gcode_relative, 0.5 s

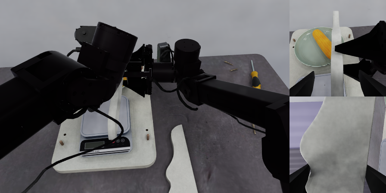R 492 50 232, 10 100 -2, -3 -1 -100, 75. L 438 63 287, 83 -4 -56, -5 -100 -1, 57. Camera 67 12 605, 66 -4 -75, -6 -100 0

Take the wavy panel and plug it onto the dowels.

T1 G91 G1 X0.0 Y0.0 Z0.0 A0.0 B0.0 C0.0 S34.4
T2 G91 G1 X14.3 Y-0.6 Z-19.4 A0.0 B0.3 C-0.4 S45.2
